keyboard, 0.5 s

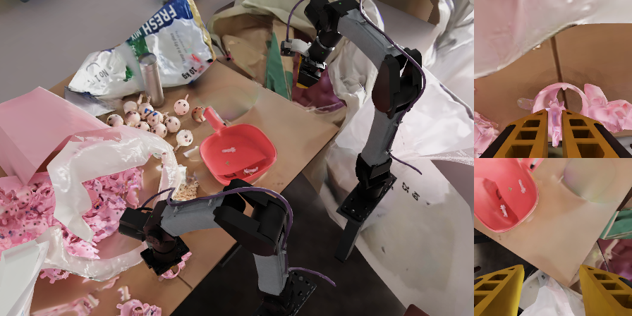R 183 903 974, -41 91 -2, 15 9 98, 54. L -182 1098 483, -9 100 0, 78 7 62, 9. Camera 1137, 0 80 60, 100 0 0

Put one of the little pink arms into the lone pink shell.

L> z10
